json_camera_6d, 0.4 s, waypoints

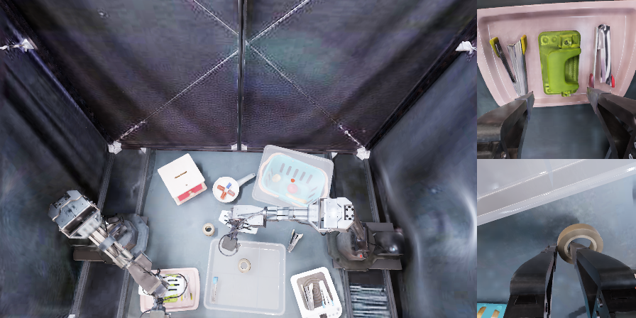R 8 276 1197, 3 44 90, -93 -32 18, 12. L -260 466 1084, -1 43 90, -100 4 -3, 61. Camera 1250, 1 -44 -90
{"right": {"position": [0.008, 0.276, 1.197], "rotation": [-0.366, 0.841, -0.399, -0.930, -0.318, 0.182], "gripper": 0.012}, "left": {"position": [-0.260, 0.466, 1.084], "rotation": [0.048, 0.901, -0.431, -0.999, 0.038, -0.032], "gripper": 0.061}}

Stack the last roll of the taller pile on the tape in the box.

{"right": {"position": [0.021, 0.319, 1.127], "rotation": [-0.230, 0.875, -0.425, -0.973, -0.209, 0.096], "gripper": 0.000}, "left": {"position": [-0.259, 0.466, 1.084], "rotation": [0.049, 0.901, -0.432, -0.999, 0.039, -0.031], "gripper": 0.061}}
